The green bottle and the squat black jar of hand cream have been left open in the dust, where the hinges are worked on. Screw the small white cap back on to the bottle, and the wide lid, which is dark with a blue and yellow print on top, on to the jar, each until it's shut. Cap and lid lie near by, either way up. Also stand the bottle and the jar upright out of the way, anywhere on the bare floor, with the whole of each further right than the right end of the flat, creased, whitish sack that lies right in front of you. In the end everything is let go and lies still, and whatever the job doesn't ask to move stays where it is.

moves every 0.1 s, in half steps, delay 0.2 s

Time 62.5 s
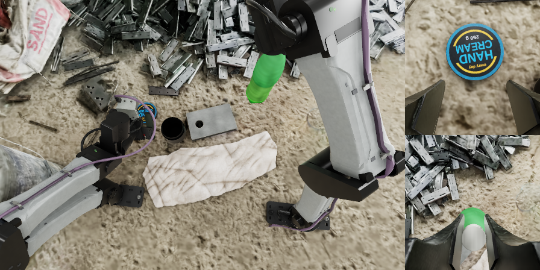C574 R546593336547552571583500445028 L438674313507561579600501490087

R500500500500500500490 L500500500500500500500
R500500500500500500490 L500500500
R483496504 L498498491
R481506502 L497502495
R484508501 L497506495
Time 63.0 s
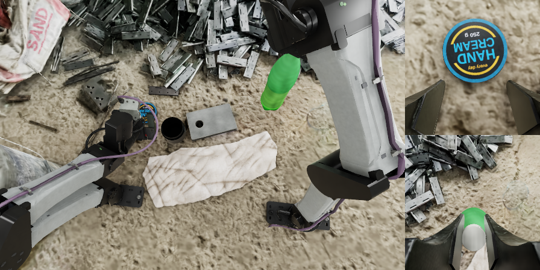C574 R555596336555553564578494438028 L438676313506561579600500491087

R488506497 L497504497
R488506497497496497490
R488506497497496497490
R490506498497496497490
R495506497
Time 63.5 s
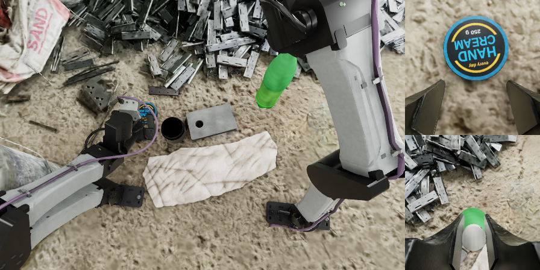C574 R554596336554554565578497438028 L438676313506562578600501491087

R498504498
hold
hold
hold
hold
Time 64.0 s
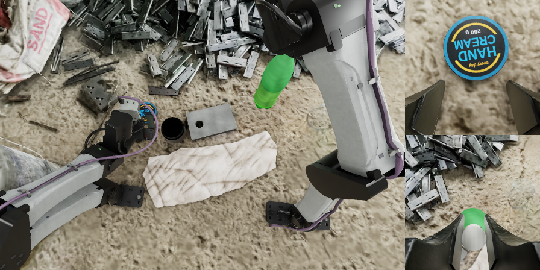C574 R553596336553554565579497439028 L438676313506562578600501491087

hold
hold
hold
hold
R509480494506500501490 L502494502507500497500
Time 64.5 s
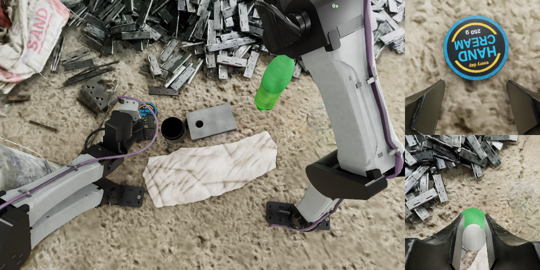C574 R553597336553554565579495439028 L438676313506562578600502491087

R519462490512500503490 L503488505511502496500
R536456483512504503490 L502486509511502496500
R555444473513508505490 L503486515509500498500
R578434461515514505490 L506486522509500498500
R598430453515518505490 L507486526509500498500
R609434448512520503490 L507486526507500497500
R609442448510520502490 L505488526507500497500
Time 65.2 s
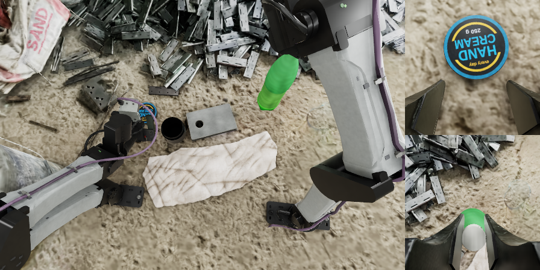C574 R557596335555554564578495437028 L438677313507561579600501490087

R596454453508518502490 L503488523
R590464454506518501490 L503488523
R587468455506518501490 L503490523
R587470455507518504490 L503490523
R592468454509518504490 L504490521
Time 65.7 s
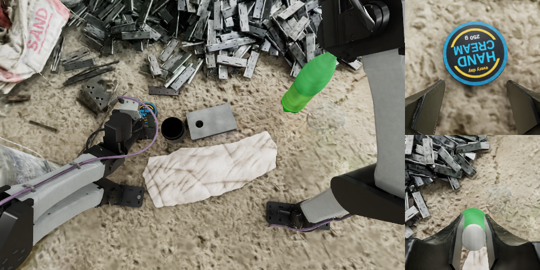C574 R576590329563553557569496428028 L438677315507560580600501490087

R591468456511518504490 L502490521
R588466460514518503490 L502492519
R585468465514518503490 L502492519
R582472469514518503490 L502492519
R580474472516518503490 L502494519
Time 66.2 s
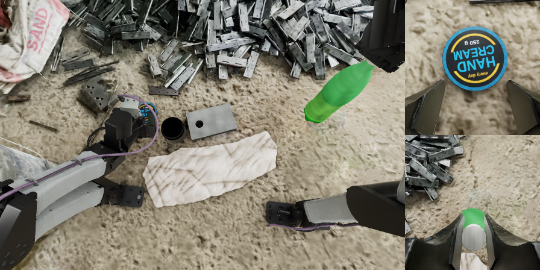C574 R595589321571553546557493418028 L439677316508559580600501490087

R580476472516518503490 L502494519
R580474472516518503490 L501494516
R578470472516518503490 L501496516
R578468472516520501490 L501496515
R580468472516520499490 L501496515
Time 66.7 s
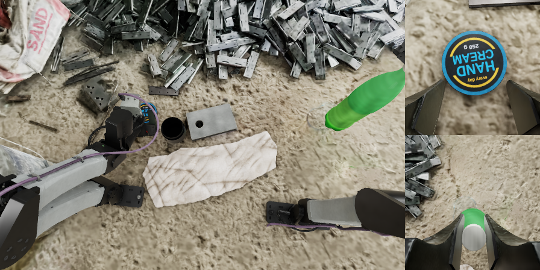C574 R612590314578554533543493410028 L439677318508559581599500490087

R577466475516520499490 L499496512
R580466478516522499490 L499496512
R582466481519522498490 L500496510
R573470491517520497490 L500496510
R573480495515522499490 L498496508
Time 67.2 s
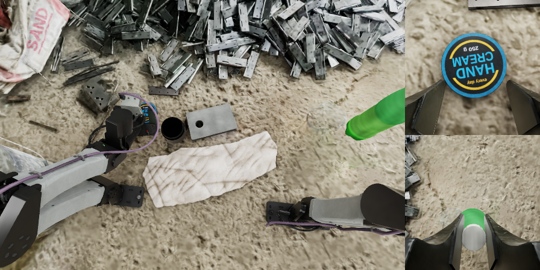C574 R629588306582553519526493404028 L439677318508558581599500490087

R576484498513524499490 L499496506
R570494497513530499490 L499496504
R561502491513536499490 L501496504
R537526491510528500490 L502496502
R518546492510518500490 L502496502
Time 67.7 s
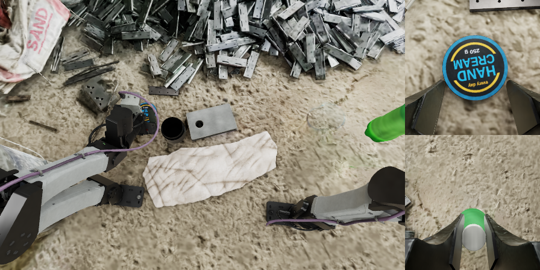C574 R643588303585553505510495401028 L439677319508559581600501490087

R508540491510512500490
R502526490514508501490
R502496490521506496490
R506482491526506491490
R508482493526504493490
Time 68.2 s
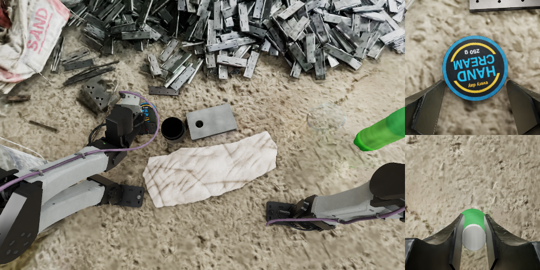C574 R646603303582557494502488401028 L439677319507559581600501490087

R509488496524504495490
R512496503521504496490
R509496506519502498490
R510502508516502501490
R512508509516502501490
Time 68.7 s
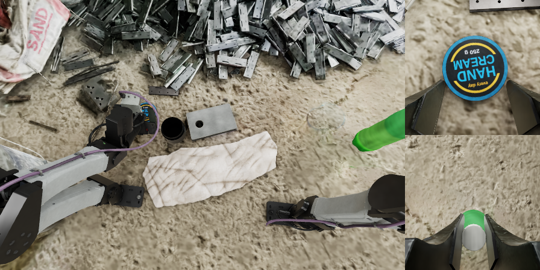C574 R646603300583555496500492400028 L439677319507559581600501490087

R512512509516502503490
R510516508515502505490
R510520512513500505490
R505520513513500507490
R503520513511498506490
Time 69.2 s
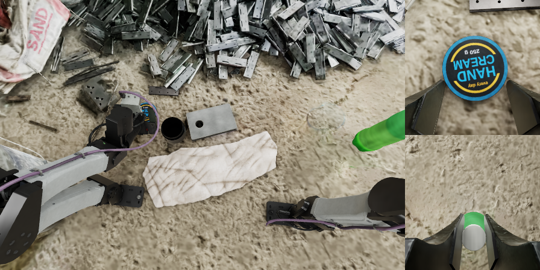C574 R648603300584554496499494400028 L439677319507559581600501490087

R503520515510498508490
R503520515510498508490
R501520515510498508490
R501520515510498508490
R499520514510498510490
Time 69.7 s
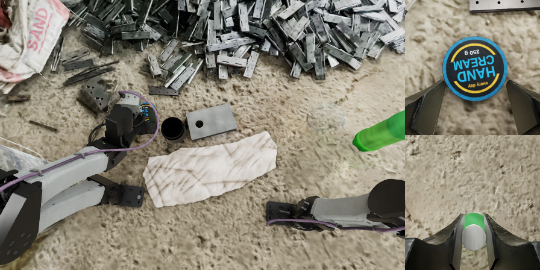C574 R649603300585553496499495400028 L439676319508558581600501490087

R497520516508498510490
R495520515508496510490
R492520517506496509490
R492520517506496509490
R493520515504496509490
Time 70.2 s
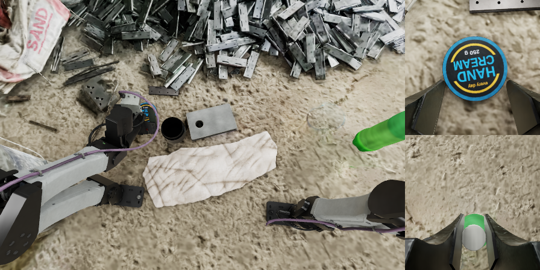C574 R650603299585552496498497400028 L439676319508558581600501490087

R493518515505498507490
R493518513505498507539
R493518513503496507539
R494516499492498507527
R496512481481498502500
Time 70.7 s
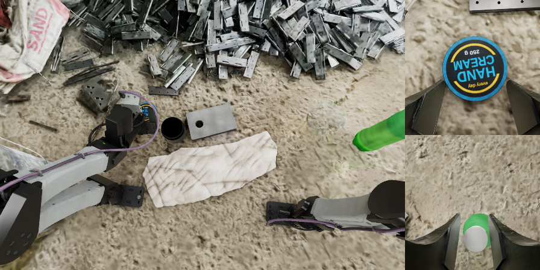C574 R649604303584554501498505400052 L439676319508558581600501490087

R496510479481500502500
R496510479479500502500
R498510479481500502500
R500496480484500501500
R503480486488500499500
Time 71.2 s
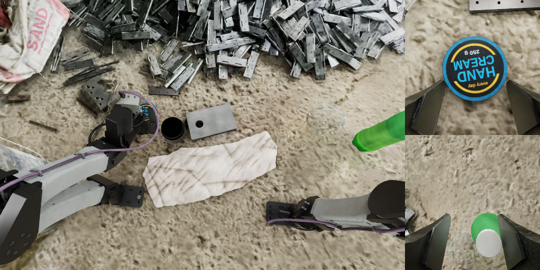C574 R649605303583556502499506400066 L439676319508558581600501490087

R490458492492500498500
R477442495
R449446499502488500521
R427460507507472508521
R416482511507462514513
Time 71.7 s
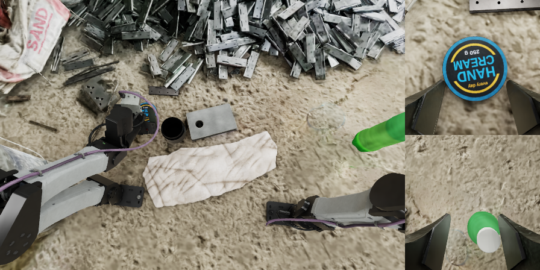C574 R647601302582557500500500400070 L439676319508558581600501490087

R410486511513452517500
R407492515513446517500
R411496524515444515500
R416496537518442512500
R419494544521440509500
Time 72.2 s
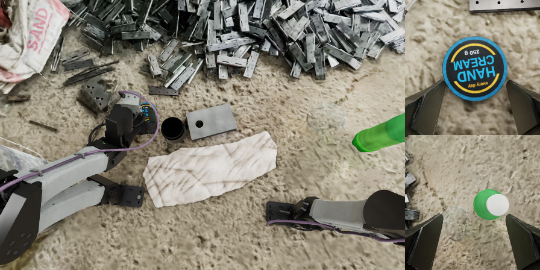C574 R635600303576563516519502402087 L439676319508558581600501490087

R421492546523440507500
R420488548525440505500
R420486550528440504500
R418486550528438504500
R416486550528438502500
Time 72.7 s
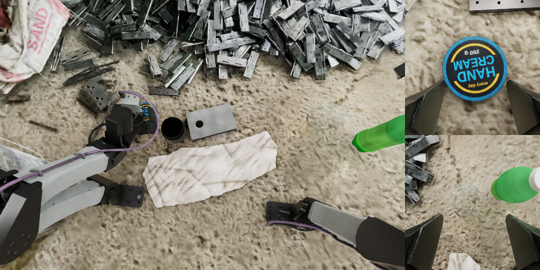C574 R618605308557570543552510415087 L439676319508558581600501490087

R414484549530438502500
R412484549531438500500
R412482549533438501500
R410482546533438501500
R410482546533438501500
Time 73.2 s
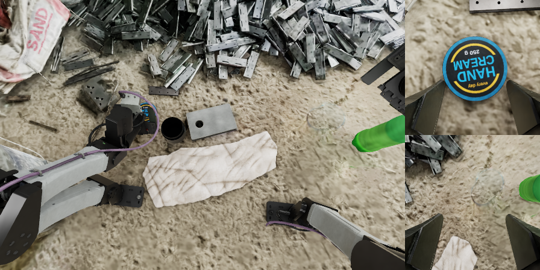C574 R603611313534570563576518438087 L439676319508558581600501490087

R409482544533436499500
R405480541535436499500
R404480539537436500500
R402478536536436502500
R403478534538438502500
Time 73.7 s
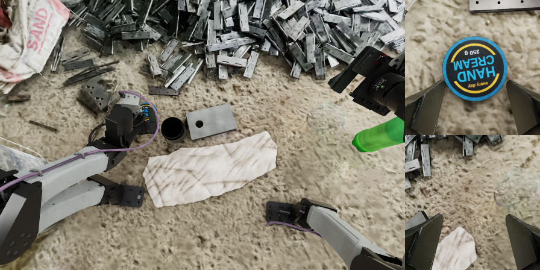C574 R588617317508566575592525468087 L439676319508558581600501490087

R401478532538438502500
R400480528538436502500
R398478525538436504500
R399478521540436504500
R398482519540436506500
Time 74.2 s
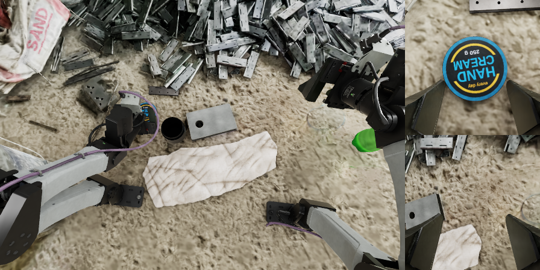C574 R572624320479560577595530503087 L439676319508558581600501490087

R396486517538436506500
R394488516537436508500
R395494514535436508500
R396498510535438509500
R394498506535438509500
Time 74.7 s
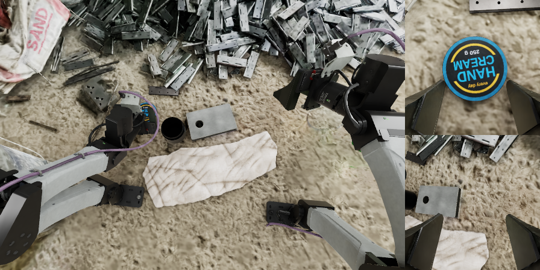C574 R554628321451550571587531538087 L439676319508558581600501490087

R395498504534438511500
R423486504530452511500
R424488500530454511500
R419492497532450513500
R427492495529456510500
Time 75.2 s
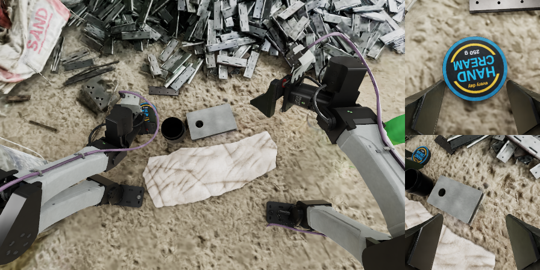C574 R538634322429542556570531565087 L439676319508558581600501490087

R424500492526454512500
R421498489528452514500
R430494491526458512500
R425502486526456514500
R421504485528454514500
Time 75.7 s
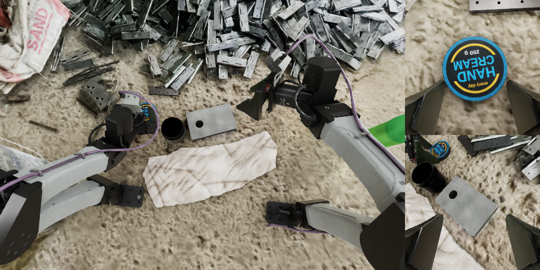C574 R526639321416535541551528581087 L439676319508558581600501490087

R430502485526458514500
R427508480525456516500
R424506482529454518500
R430504483527458516500
R427508478527456516500
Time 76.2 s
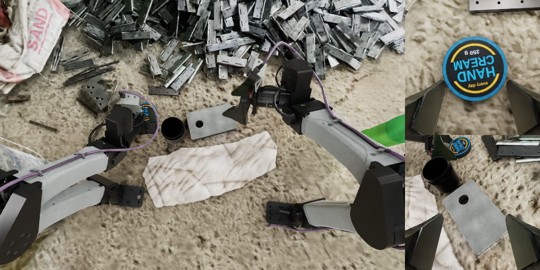C574 R514645319407529524531525592087 L439676319508558581600501490087

R425504478529456518500
R428498483529458518500
R424500482530458521500
R426496482532458523500
R428498483532458523500
